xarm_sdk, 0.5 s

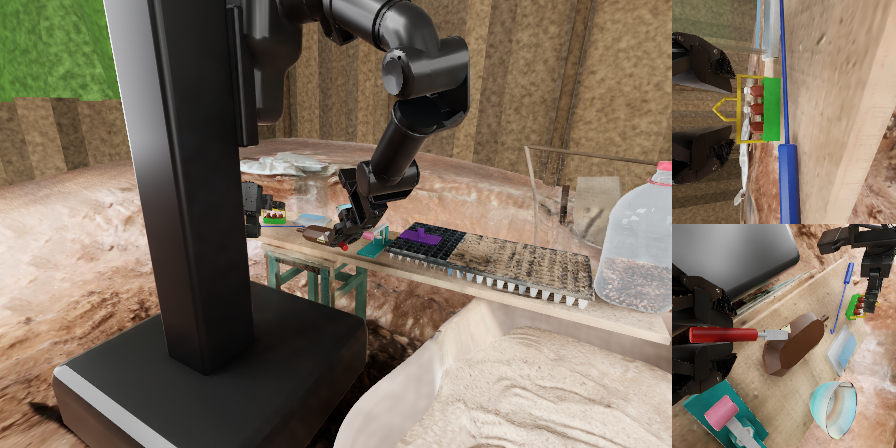R 149 -164 57, 41 58 -70, 82 -58 0, 18. L 305 222 70, 86 34 -38, -37 93 1, 41. Camera -701 -649 447, 82 48 -32, 51 -86 0
right.set_servo_cartesian([149.0, -164.3, 57.3, 179.6, -45.2, 55.0])
right.set_gripper_position(185)
left.set_servo_cartesian([304.6, 222.2, 69.8, 179.1, 67.6, -159.2])
left.set_gripper_position(422)

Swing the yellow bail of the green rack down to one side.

right.set_servo_cartesian([149.2, -164.3, 57.5, 179.5, -45.2, 55.1])
right.set_gripper_position(0)
left.set_servo_cartesian([313.6, 225.8, 67.0, 179.1, 67.7, -159.2])
left.set_gripper_position(379)
